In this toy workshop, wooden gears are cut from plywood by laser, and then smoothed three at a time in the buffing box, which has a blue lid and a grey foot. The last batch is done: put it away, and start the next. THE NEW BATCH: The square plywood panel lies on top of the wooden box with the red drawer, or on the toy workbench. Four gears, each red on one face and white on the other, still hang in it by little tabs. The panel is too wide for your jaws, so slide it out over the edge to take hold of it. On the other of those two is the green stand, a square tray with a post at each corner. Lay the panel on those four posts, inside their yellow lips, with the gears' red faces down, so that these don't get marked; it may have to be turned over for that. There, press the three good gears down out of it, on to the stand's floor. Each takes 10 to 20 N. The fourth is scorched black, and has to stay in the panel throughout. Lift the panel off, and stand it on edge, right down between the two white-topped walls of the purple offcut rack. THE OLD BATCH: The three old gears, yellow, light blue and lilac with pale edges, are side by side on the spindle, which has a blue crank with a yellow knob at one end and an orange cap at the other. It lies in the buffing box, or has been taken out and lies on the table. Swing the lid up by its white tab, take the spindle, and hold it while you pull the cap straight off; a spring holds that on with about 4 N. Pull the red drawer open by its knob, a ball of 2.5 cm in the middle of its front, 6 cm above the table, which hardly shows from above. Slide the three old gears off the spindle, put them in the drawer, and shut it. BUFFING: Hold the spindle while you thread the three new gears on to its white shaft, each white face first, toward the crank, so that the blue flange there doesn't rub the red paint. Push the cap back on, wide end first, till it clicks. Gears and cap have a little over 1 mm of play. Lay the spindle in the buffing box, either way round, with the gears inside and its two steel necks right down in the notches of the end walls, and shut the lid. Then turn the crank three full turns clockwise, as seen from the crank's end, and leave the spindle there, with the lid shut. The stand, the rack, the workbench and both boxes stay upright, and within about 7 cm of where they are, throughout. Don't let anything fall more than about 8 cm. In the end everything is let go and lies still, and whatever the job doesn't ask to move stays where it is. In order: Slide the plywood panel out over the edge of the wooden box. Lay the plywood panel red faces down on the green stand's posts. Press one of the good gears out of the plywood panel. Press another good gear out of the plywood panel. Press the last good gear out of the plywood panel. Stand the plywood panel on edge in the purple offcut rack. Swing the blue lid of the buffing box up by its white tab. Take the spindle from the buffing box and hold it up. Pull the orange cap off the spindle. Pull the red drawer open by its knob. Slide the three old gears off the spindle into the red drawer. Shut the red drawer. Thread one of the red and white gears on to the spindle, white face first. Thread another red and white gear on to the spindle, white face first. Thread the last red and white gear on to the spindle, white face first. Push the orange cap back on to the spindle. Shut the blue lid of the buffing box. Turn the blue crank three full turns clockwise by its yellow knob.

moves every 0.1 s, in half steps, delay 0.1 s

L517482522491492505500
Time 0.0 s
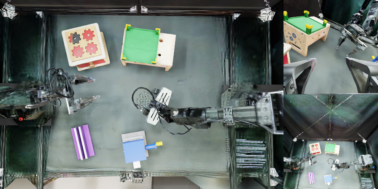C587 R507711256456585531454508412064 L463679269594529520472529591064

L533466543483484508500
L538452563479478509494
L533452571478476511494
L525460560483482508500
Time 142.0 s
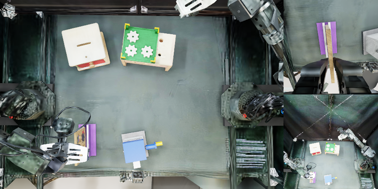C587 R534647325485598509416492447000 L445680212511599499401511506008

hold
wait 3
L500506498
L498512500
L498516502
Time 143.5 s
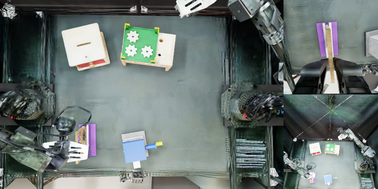C587 R534647325485598509416492447000 L444685213511599498401511506008

L500522500
L500522500
L502520500
L500520500
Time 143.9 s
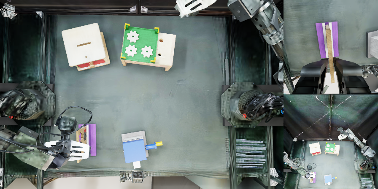C587 R534647325485598509416492447000 L444689213511599498401511506008

L500520502
L500520500
L500520500
L500500500500500500493
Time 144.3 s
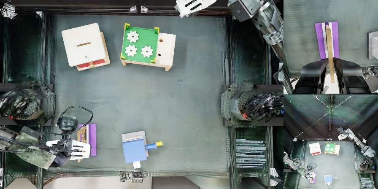C587 R534647325485598509416492447000 L445691213512599498401512507008

L500500500
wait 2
L500502500500500500521
L500502500500500500521
L498502500500500502515
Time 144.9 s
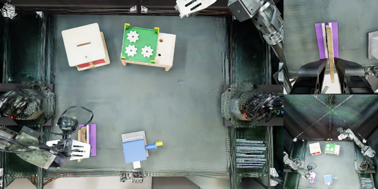C587 R534647325485598509416492447000 L445691213512599498401512507019

hold
hold
hold
hold
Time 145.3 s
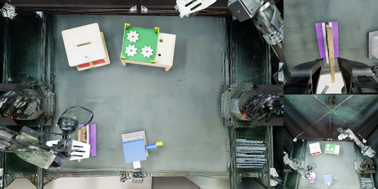C587 R534647325485598509416492447000 L444691213512599498401512507027

L498468504
L494432503
L523412493500496498500
L551410480498494498500
L574442475500490500507
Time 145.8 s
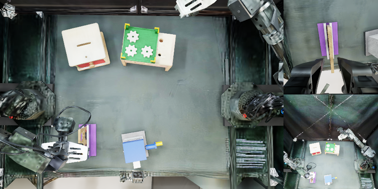C587 R534647325485598509416492447000 L445681212510599499401510507027

L582470476500488502507
L586486475500488502500
L586488475498488500500
L586488475498488500500
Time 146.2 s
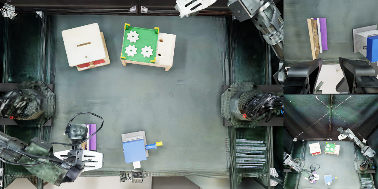C587 R534647325485598509416492447000 L458677208508600500400508502034

L586488473500488500500
L588486475500488500507
L588484475498488500507
L588484477498488500500
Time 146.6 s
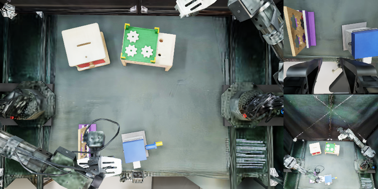C587 R534647325485598509416492447000 L472677203506600501400506497039

L586484475498488500505
L586484477500488500500
L580482476498490500500
L571486481498490498500
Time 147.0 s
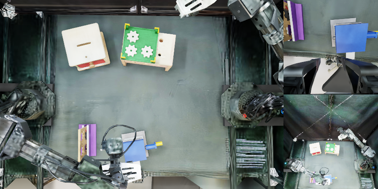C587 R534647325485598509416492447000 L486677198503600502400503492045

L563488484498490498500
L554486487498490498500
L541484491498492498500
L527490497499494496500
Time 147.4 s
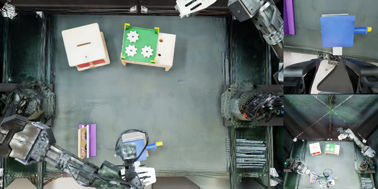C587 R534647325485598509416492447000 L496678194501600502401501488045

L518496502497496494500
L514498502497496494500
L510500503
L507504505
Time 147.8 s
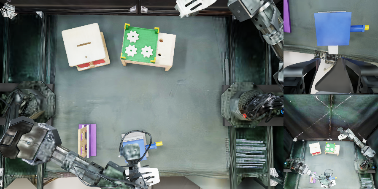C587 R534647325485598509416492447000 L499680194502600502401502487045

L505504505
L507506505
L505500505
L505492505
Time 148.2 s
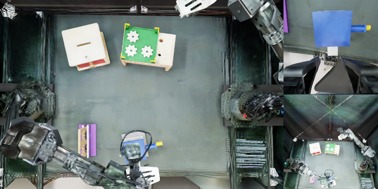C587 R534647325485598509416492447000 L499683193502600502401502487045

L503490506
L503486506
L503488506
L503486506
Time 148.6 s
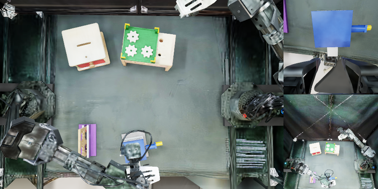C587 R534647325485598509416492447000 L499683193502600502401502487045

L503484504
L505486507
L503486506
L503486504
L505484505
L505484507
L503486504
L505486505
L503484504
L505484507
L505486507
L503486504
L505484505
L503486506
L503486504
L503484504
L505484507
L503486504
L503486504
L505484505
L505500507
L505510507
L505512507
L505504507
L503502506
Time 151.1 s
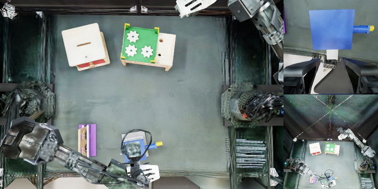C587 R534647325485598509416492447000 L499687193502600502401502487045

L503502504
L505502505
L505502505
L503506506
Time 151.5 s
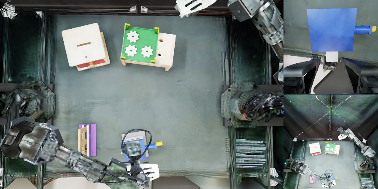C587 R534647325485598509416492447000 L499690194502600502401502486045

L503502504
L503496504
L503490504
L503488504
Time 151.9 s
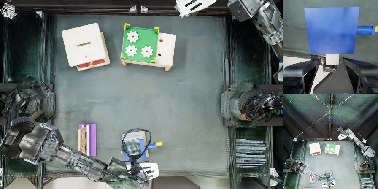C587 R534647325485598509416492447000 L499692194502600502401502486045

L503488504
L505488505
L503488504
L503486504
L505486505
L503486504
L503486506
L503486504
L505486505
L505484505
L503486504
L505484505
L505484505
L505484505
L505484505
L505486505
L505484505
L505484505
L504486502
L504484502
L503486504
L504484502
L504480502
L505476505
L505478505
L508478503
L508478503
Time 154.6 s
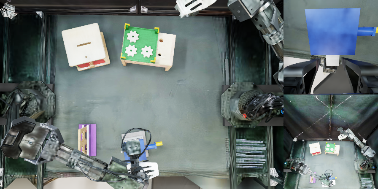C587 R534647325485598509416492447000 L499692194501600502401501486045

L508478501
L508478501
L508480501
L508480501
L508480503
L508480501
L508480503
L508480503
L508480501
L508480501
L508480501
L508480501
L508480503
L506482501
L508482503
L506482503
L506482501
L508480501
L506482503
L508482503
L506482503
L506482501
L506480501
L506482501
L508482503
L506482503
L508482503
L506482503
L506482501
L506480501498498498495
L506482503500498498495
L506482501499498496495
L508484501499498496495
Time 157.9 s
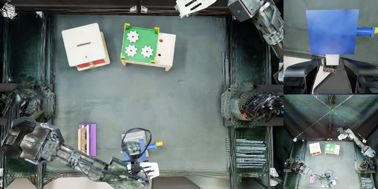C587 R534647325485598509416492447000 L499691194501600502401501486040

L508484501499498496495
L508484501499498496495
L508484501499498496495
L508484501499498496495
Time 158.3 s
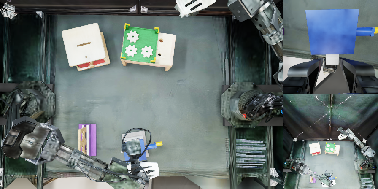C587 R534647325485598509416492447000 L499691194501600502401501486033

L508484501499498496495
L506486499499500496495
L504484501499498496495
L504484501498498498495
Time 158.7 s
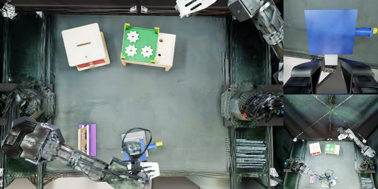C587 R534647325485598509416492447000 L500691194501600502401502486027

L502484500498498498495
L502484498498500498495
L502484500498500498495
L501464510498498498508
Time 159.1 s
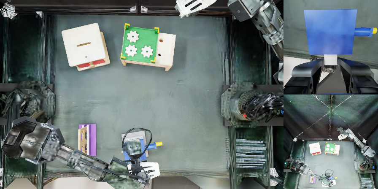C587 R534647325485598509416492447000 L500691194501600502401502486026

L495444520
L494428531497498496500
L499416542495498493500
L500418550485498492500
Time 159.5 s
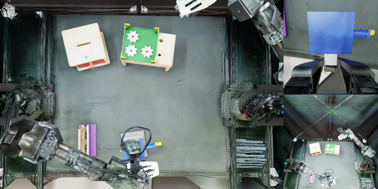C587 R534647325485598509416492447000 L498687196500600502401500486026

L497430554479496491500
L497438556469496490500
L497448554463496489500
L497456554459496489500
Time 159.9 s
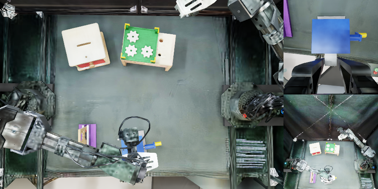C587 R534647325485598509416492447000 L497678203503599488401501487026

L497462556459494491500
L497468558457494490500
L497474558457494490500
L498480560459494491500
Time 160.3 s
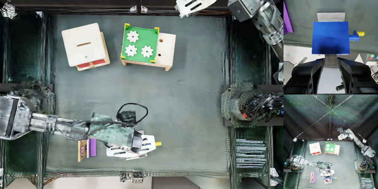C587 R534647325485598509416492447000 L496674210507593463401502487026

L497486558461494491500
L499490542474494495500
L499492538476492495500
L500494534476494495500
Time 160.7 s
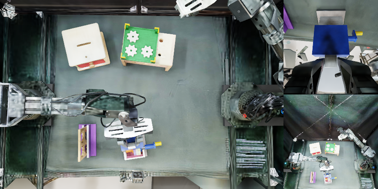C587 R534647325485598509416492447000 L495673218511583445401503486026

L500496534476494495500
L498496530482496496500
L500498530486494496500
L500498528486496498500
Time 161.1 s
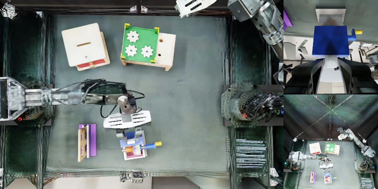C587 R534647325485598509416492447000 L495674221513575435401504485026

L499498526486496498500
L501500524484496496500
L501498522486496498500
L502498518492496499500
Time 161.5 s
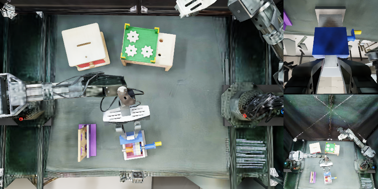C587 R534647325485598509416492447000 L494674224514569429401504484026

L502496512
L503496510
L503496508
L503496508
L503496508
L503496508
L503496508
L503496508
L503496508
L503496510
L501496508
L503496508
L503494508
L503494508
L503496508
L503496508
L503494508
L503496508
L503496508
L503496508
L505494509
L503496508
L503496508
L503496508
L503494508498496500520
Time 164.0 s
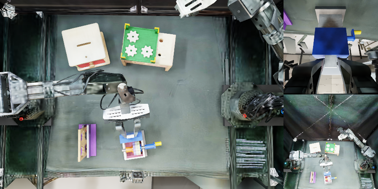C587 R534647325485598509416492447000 L494674225514568428401504484026

L503494508498496500520
L501496504500498498512
L500496498
L501494496
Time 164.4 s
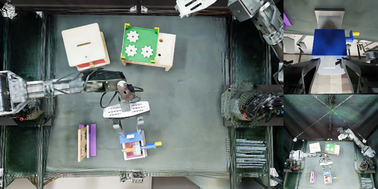C587 R534647325485598509416492447000 L495675227516568428402504482045

L499494496
L499494496
R494496471504492497514 L496480512
R487496442507484493506 L493466525
R486492436507484495500 L496462530
R483492429509482495500 L498456532
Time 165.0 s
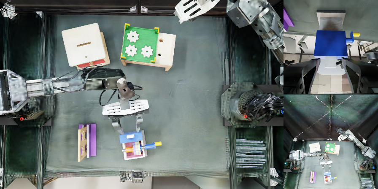C587 R533647320487599510418495442006 L494674229514568428402502483045

R487494428511482495505 L498452530
R486494420511482493506 L498450532
R487496442507486495505 L499458520
R489498442507486495505 L503470508
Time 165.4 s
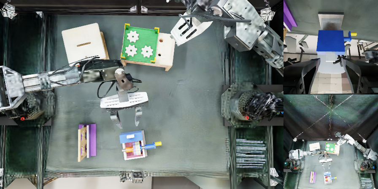C587 R530646307489598515425501433007 L493669235514568428402502483045

R492502436507486493500 L502478500
R486500420509482491500 L502480496
R488502440507486493500 L502480498
R491504442507486495500 L502480498
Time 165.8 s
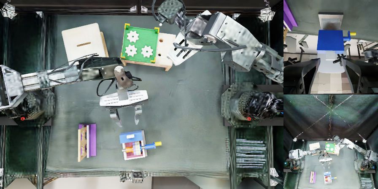C587 R528646295491598518432507427011 L493668236515568428402503483045

R492508438509486493500 L502480498
R488508422511480491500 L502480496
R490506440507484495500 L504480499
R489508442507486495508 L502484496
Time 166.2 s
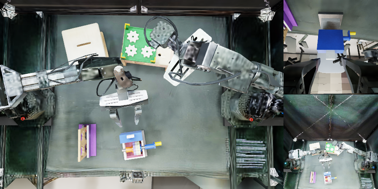C587 R526647283492597522440513421011 L493668236515568428402503482045

R490512440509488493508 L502486498
R486514422509482491505 L502486496
R490512440507484493500 L502488498
R491518446507486493500 L502488498
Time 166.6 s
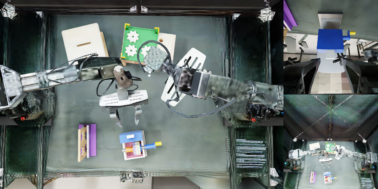C587 R524648272493596525448518416018 L493667236515568428402503482045

R489526444509488491500 L502488498
R485530426511482489500 L502486496
R489526442507486491500 L502488498
R491528446507488491507 L502490496
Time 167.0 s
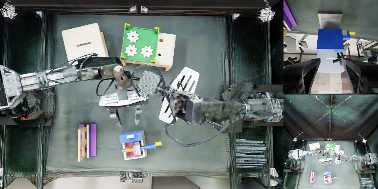C587 R523651261493595529457524413018 L493667236515568428402504482045

R489532444509488491507 L502492496
R485536428511482489500 L502492498
R489528444509486491500 L502492498
R491530448509488493500 L500492498
